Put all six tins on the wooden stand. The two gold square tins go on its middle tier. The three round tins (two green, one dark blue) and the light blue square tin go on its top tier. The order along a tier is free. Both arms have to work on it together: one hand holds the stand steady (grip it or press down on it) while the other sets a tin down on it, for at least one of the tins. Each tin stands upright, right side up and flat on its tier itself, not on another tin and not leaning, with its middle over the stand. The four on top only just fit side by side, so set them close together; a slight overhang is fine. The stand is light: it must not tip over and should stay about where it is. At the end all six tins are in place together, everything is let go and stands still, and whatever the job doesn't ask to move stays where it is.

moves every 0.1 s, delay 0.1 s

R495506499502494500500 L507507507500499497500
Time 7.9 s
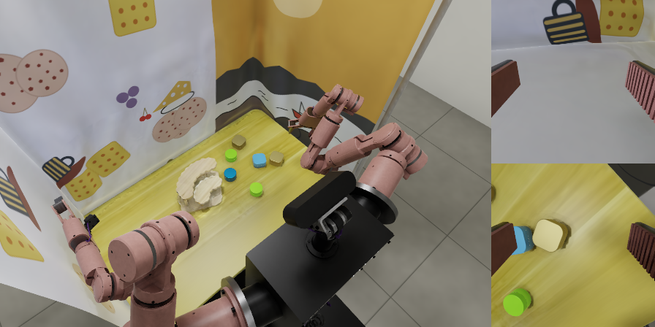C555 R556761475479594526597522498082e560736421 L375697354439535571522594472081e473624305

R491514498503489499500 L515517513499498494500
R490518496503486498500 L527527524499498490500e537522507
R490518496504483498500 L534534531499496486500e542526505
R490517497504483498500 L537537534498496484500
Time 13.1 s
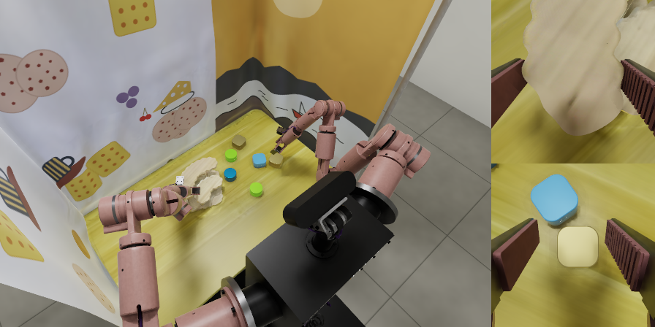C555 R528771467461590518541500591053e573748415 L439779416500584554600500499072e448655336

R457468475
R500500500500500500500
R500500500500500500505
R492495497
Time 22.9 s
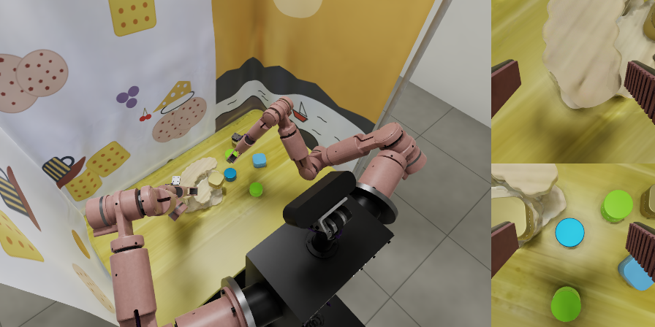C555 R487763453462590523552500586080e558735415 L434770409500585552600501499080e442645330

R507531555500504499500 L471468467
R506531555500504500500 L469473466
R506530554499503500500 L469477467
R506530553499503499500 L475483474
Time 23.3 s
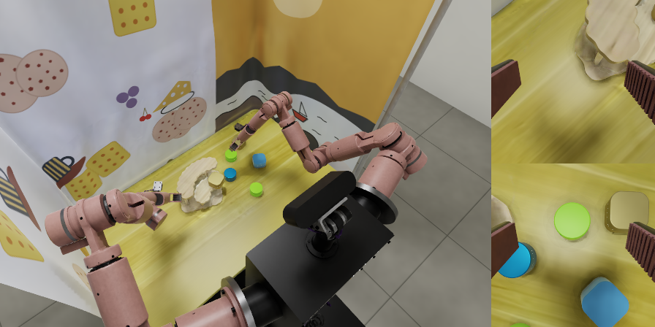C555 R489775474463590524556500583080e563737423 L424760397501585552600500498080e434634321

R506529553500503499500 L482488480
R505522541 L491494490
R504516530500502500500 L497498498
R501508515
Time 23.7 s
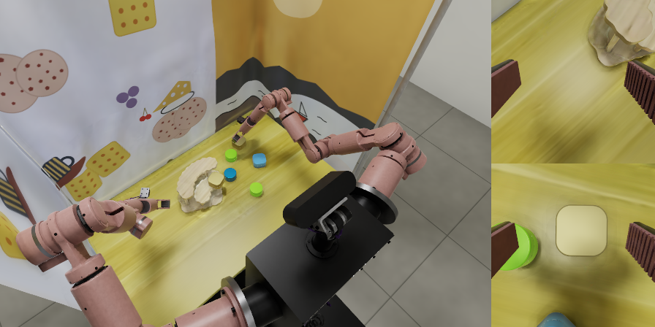C555 R491787494465590526559500581080e565734431 L418756389500585553600500499080e428629314

R501502504
hold
hold
hold
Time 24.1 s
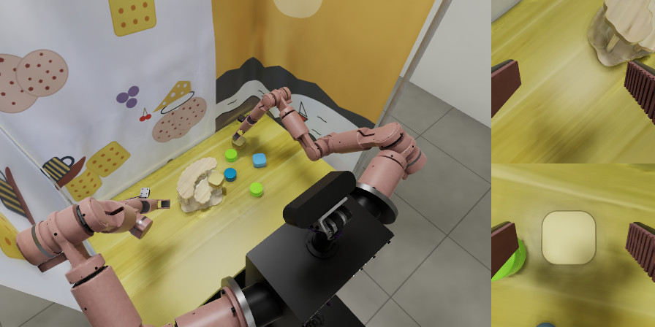C555 R491787496465590526559500580080e565733433 L418756389501585553600500499080e428629314

hold
hold
hold
hold
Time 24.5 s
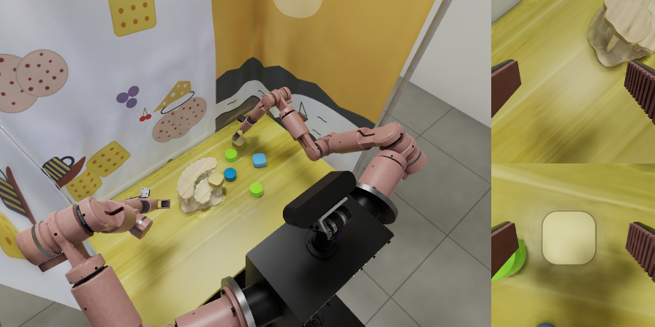C555 R491787496465590526559500581080e565733433 L418756389501585553600500499080e428629314

hold
hold
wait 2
R499508500500500500495
R498515500500500500495
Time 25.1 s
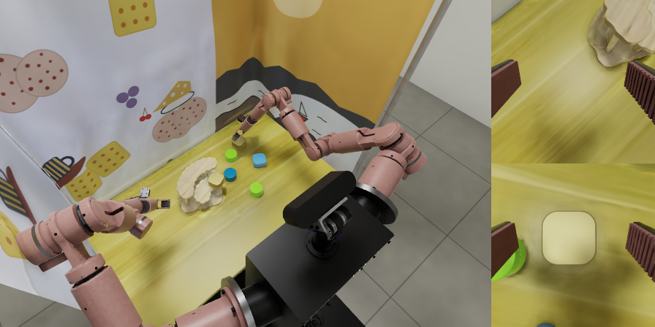C555 R491788496465590527559500580080e565734432 L418756389501585553600500499080e428629314

R499521499499500500495
R499524500
R501522500
R501519499
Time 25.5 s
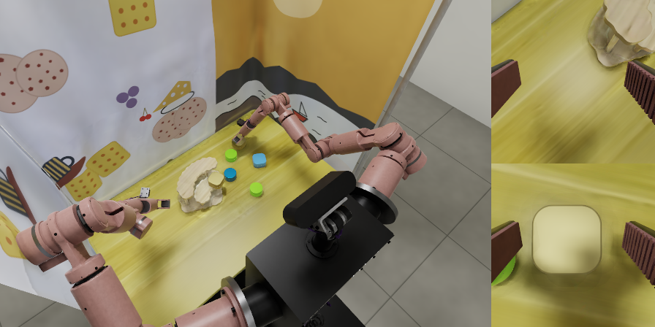C555 R490796497465590526559500581076e566735432 L418756389501585553600500499080e428629314

R500515499
R500511499
R500507499500500500460
R500504500500500500460
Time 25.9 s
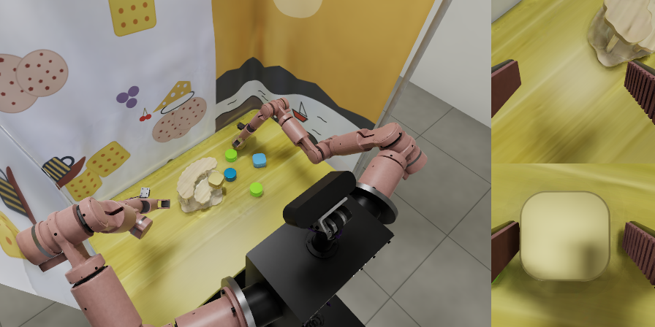C555 R490801497465590526559500580067e567736431 L418756389501585553600500499080e428629314

R501502500500500500465
R501501500500500500474
R500501500500500500474
R500500500500500500474
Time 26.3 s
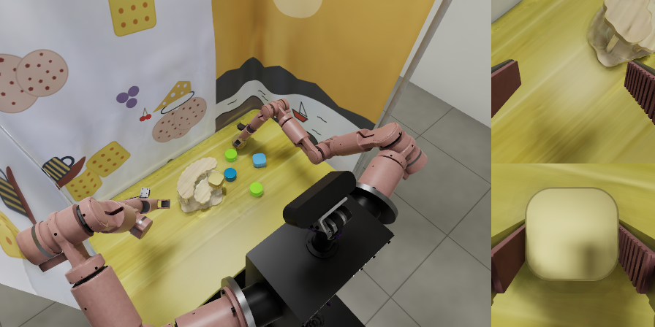C555 R490801497464590526559500580058e567736431 L418756389501585553600500499080e428629314

R500489499500500500505
R500477499
R497460494500498500500
R494447489500495500500
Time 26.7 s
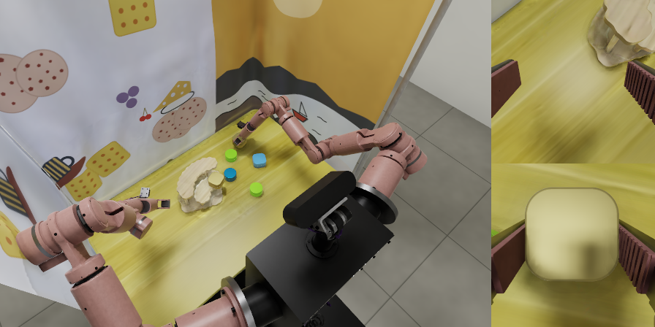C555 R490795495464590525559501581058e566735431 L418756389501585553600500499080e428629314

R489446479501493500500
R486449470501493500500
R481459459500492501500
R478468452500491501500
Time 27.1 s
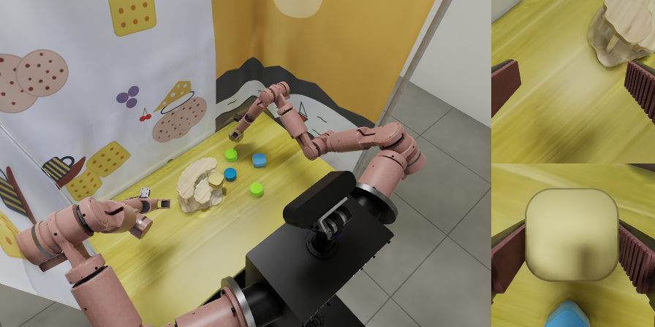C555 R485772482462590521549500587058e561730430 L418756389501585553600500499080e428629314

R477479446500490500500
R476487444500490500500e484498472
R475492442500489500500e486499469
R475494440500489501500
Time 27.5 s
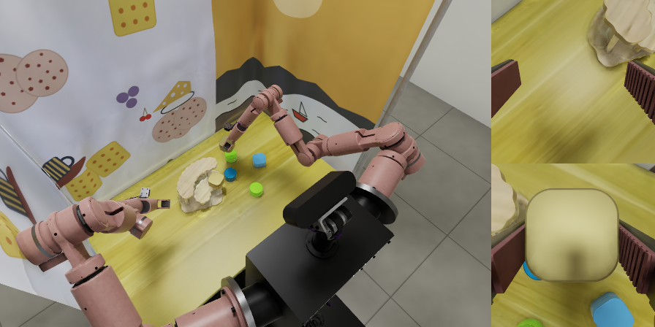C555 R475766458460590515535500594058e555729421 L418756389501585553600500499080e428629314

R476496441500490500500
R476496441500490500500
R475496441500490500500
R475497441500491500500
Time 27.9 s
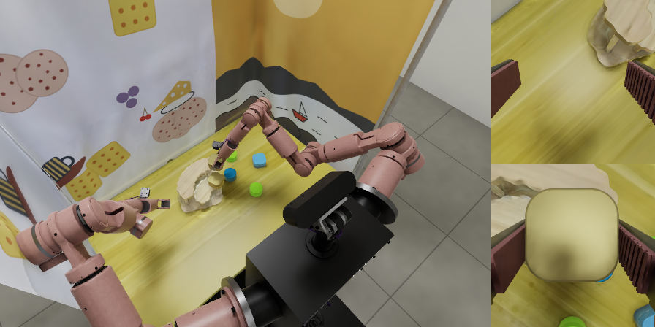C555 R466765433458590509521500598058e550727409 L418756389501585553600500499080e428629314

R477500442500492500500
R478503443500492500500
R486514466500494500500
R495523487500496500500
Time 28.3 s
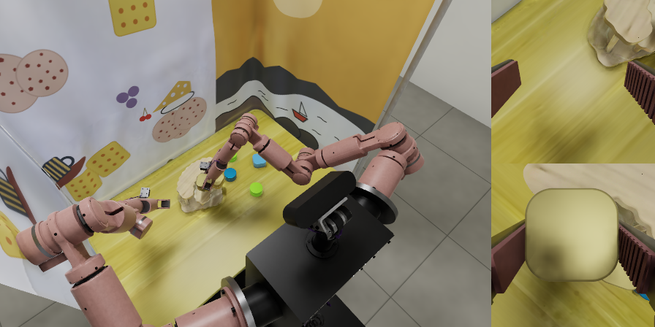C555 R457766412456590504510500600058e548725401 L418756389501585553600500499080e428629314

R500517497
R501505499e503503505
Re501501506
hold
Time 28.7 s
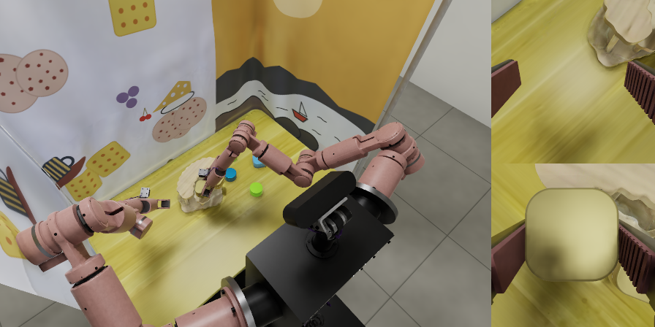C555 R457771412457590504509500600058e549726400 L418756389501585553600500499080e428629314

hold
hold
R500508500
R501516500
R502521500
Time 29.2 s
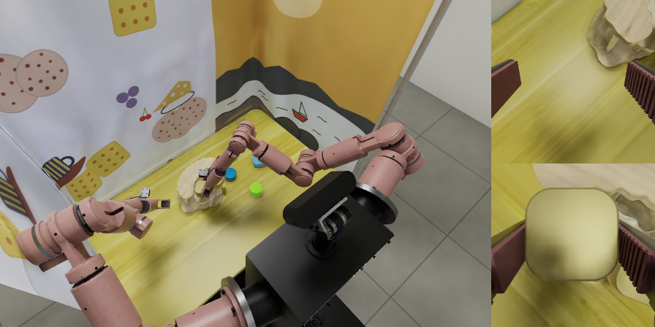C555 R457774412457590504509500600058e550728401 L418756389501585553600500499080e428629314

R501521500499500501500
R499520500
R498519501e504504507
R498514501e502502509
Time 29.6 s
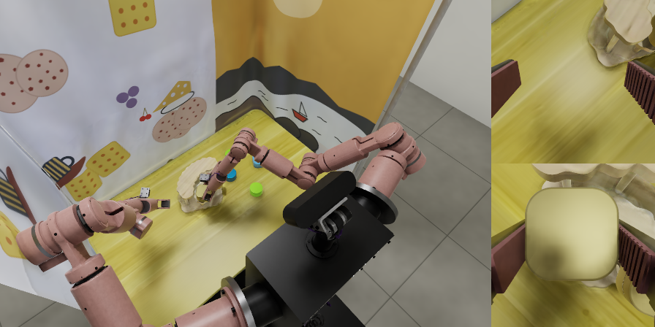C555 R456782411456590503509501600058e553731401 L418756389501585553600500499080e428629314

R499511503
R499507501
R500504500
R500502500500500500514
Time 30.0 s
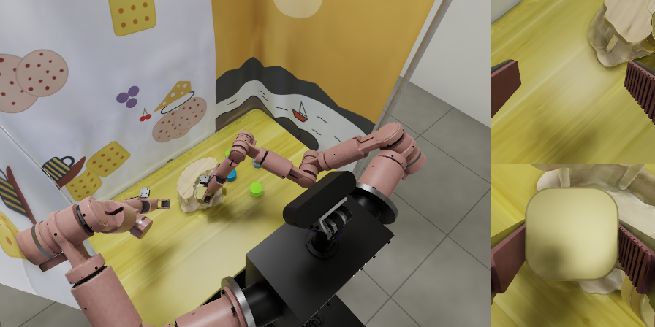C555 R456785412456590503509500600058e553732402 L418756389501585553600500499080e428629314

R500502500500500500514
R500501500500500500511
hold
hold
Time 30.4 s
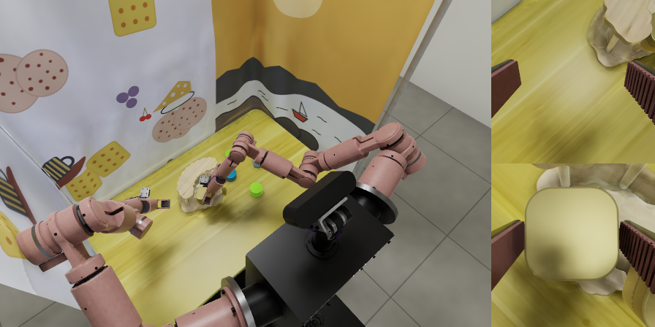C555 R456785412456590503509501600070e553732402 L418756389501585553600500499080e428629314

hold
R506490500
R510480499
R516466500
R522456500500498500500
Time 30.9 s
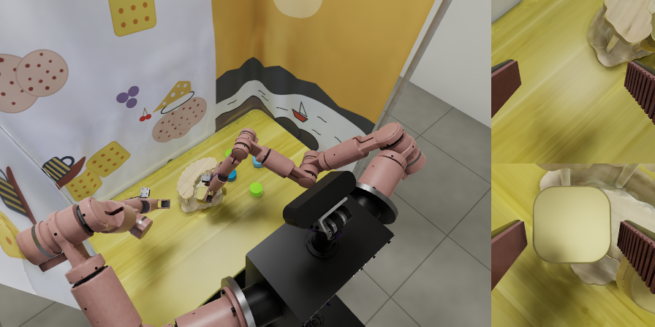C555 R461778412456590503508501600070e554732404 L418756389501585553600500499080e428629314

R528454505501496500511
R532455510501496500511
R537467520500496501508
R539477529500496501500
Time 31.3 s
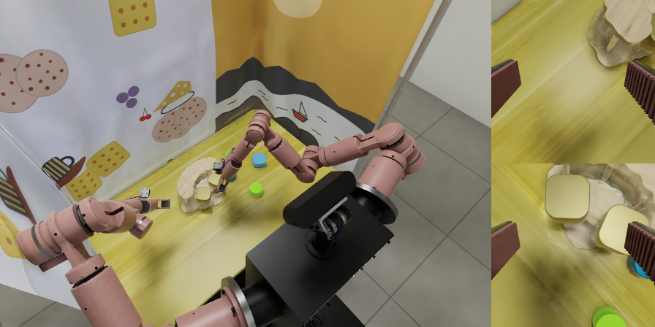C555 R474760416456590500502500600080e555732410 L418756389501585553600500499080e428629314

R540495538501496500500
R538508542501495500500
R535520543500496499500
R531526542500496500500
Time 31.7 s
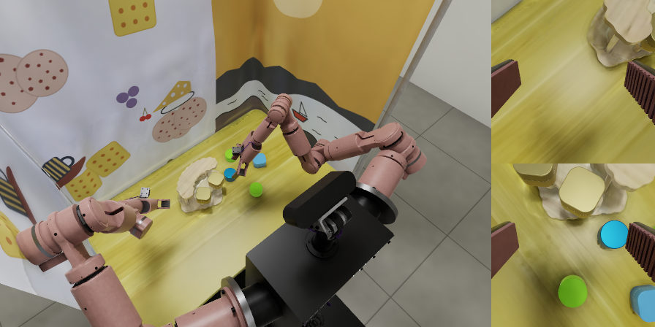C555 R490761432456590497494500600080e564737422 L418756389501585553600500499080e428629314

R531529542500496500500
R530530542500496499500
R529531542500496499500
R530531541500496499500e529510512
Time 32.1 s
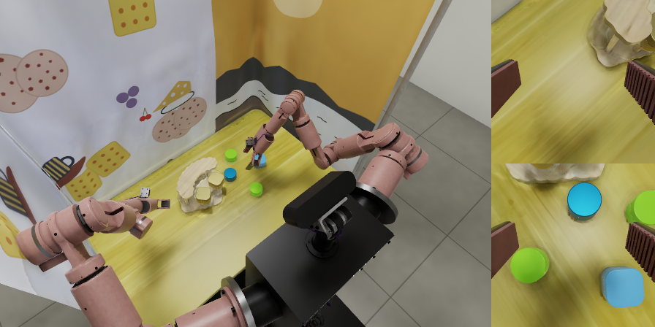C555 R500772447456590495487500599080e575743430 L418756389501585553600500499080e428629314

R530530540500496499500e526508511
R528528538500497500500
R522522530
R516516522500499499500
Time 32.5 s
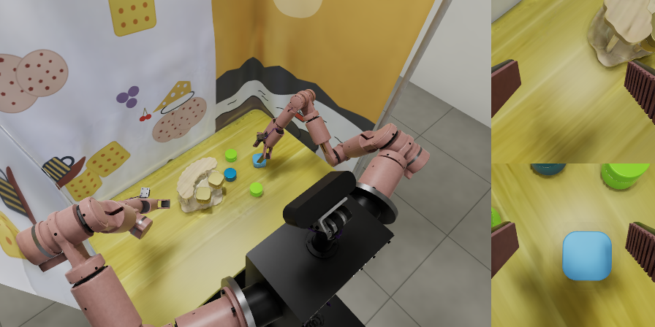C555 R512784464457590493482499598080e586746435 L418756389501585553600500499080e428629314

R508508511
R503502503
hold
hold
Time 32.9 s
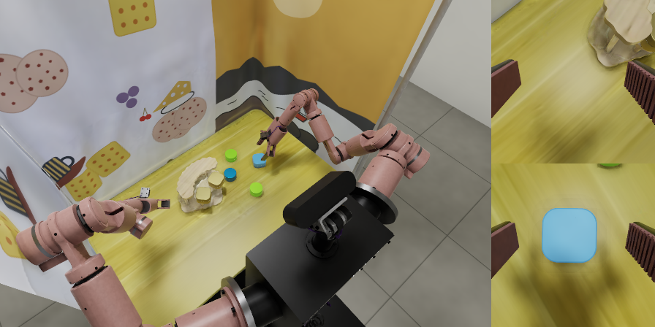C555 R515787468458590492481499598080e590746437 L418756389501585553600500499080e428629314

R498512498499501501500
R497523497
R499528497499501500500
R500528498
R501522498
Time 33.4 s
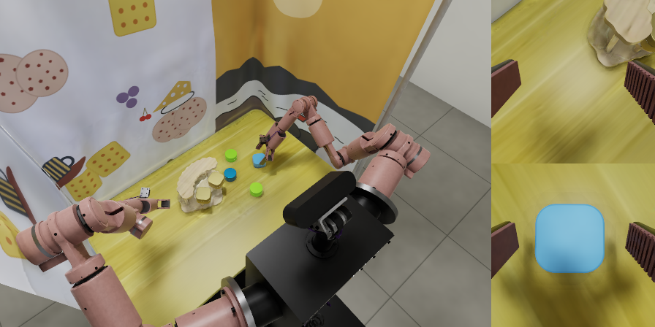C555 R514797468456590492482500598080e591749433 L418756389501585553600500499080e428629314

R501517499
R500510500500501500460
R500504499500501500460
R500501499500500500460
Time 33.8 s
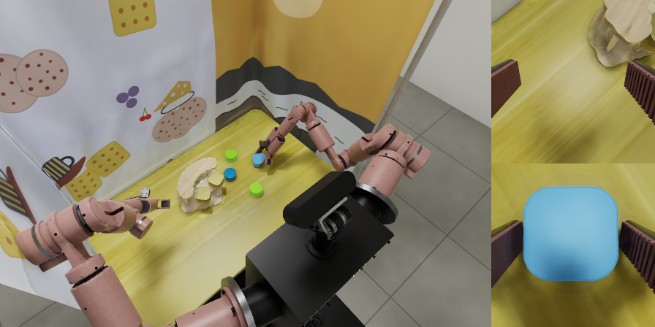C555 R514802467456590492483500599058e592750431 L418756389501585553600500499080e428629314

R500501500500500500474
R500500500500500500474
R500500500500500500474
hold
R499488500500500500505
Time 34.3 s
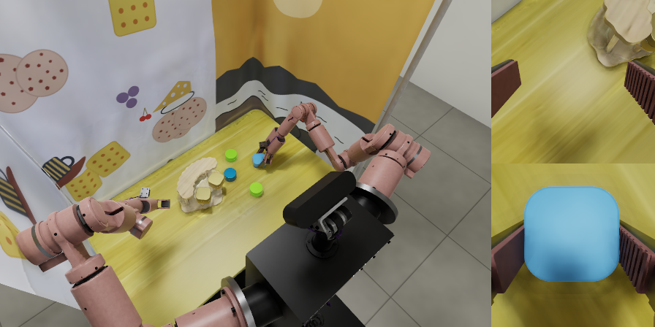C555 R514802467456590493483500599058e591750432 L418756389501585553600500499080e428629314

R498477499
R490461494
R484450489500499500500
R472451482
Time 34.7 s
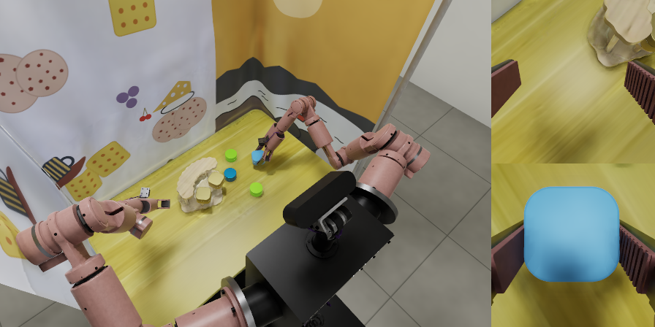C555 R511787464457590491482501598058e586746433 L418756389501585553600500499080e428629314

R463456475501498501500
R457465468500497501500
R454472466
R452478464500497500500
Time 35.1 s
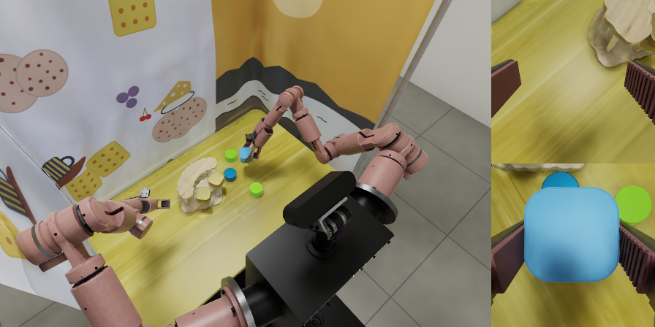C555 R494773452457590491481501598058e571738432 L418756389501585553600500499080e428629314

R451482462500497500500
R451484462500497500500e463478474
R451485461500497501500e464476473
R450484460500497501500
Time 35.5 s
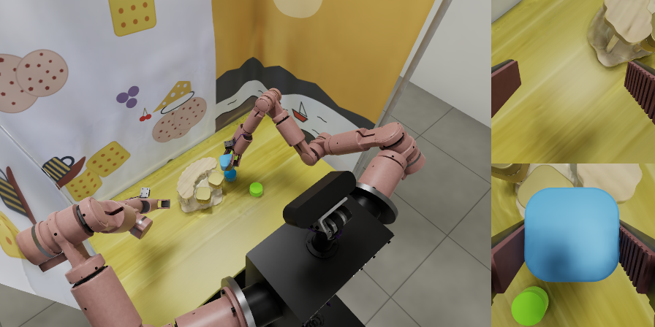C555 R474766436457590490477500597058e556728424 L418756389501585553600500499080e428629314

R451485461
R451485461500498500500
R452486461500497500500
R452489461
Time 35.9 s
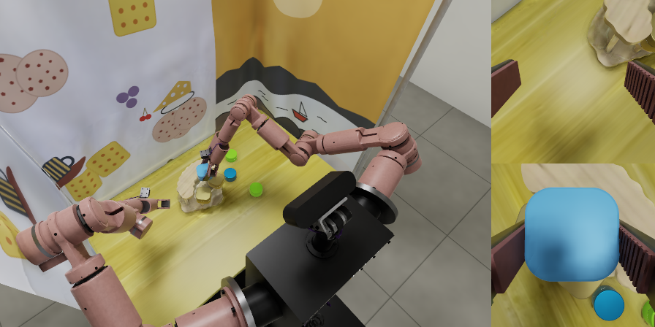C555 R453761421458590489474500597058e545714415 L418756389501585553600500499080e428629314

R453492461
R472506475500498500500
R491520489
R499516499
